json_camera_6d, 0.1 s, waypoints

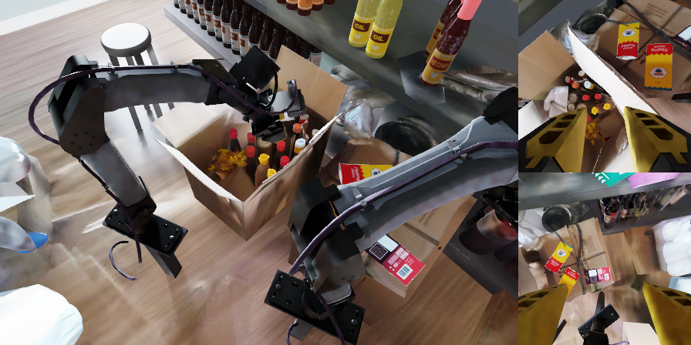R 380 36 516, 42 31 85, 49 71 -50, 93. L 57 -118 793, 59 26 76, 10 92 -39, 44. Camera 1094, 0 -58 -82
{"right": {"position": [0.380, 0.036, 0.516], "rotation": [0.760, -0.633, -0.146, 0.494, 0.710, -0.501], "gripper": 0.093}, "left": {"position": [0.057, -0.118, 0.793], "rotation": [0.798, -0.304, -0.520, 0.096, 0.917, -0.388], "gripper": 0.044}}

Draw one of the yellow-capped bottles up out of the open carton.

{"right": {"position": [0.380, 0.036, 0.517], "rotation": [0.759, -0.636, -0.142, 0.501, 0.709, -0.497], "gripper": 0.093}, "left": {"position": [0.027, -0.117, 0.822], "rotation": [0.764, -0.486, -0.425, 0.278, 0.842, -0.463], "gripper": 0.044}}
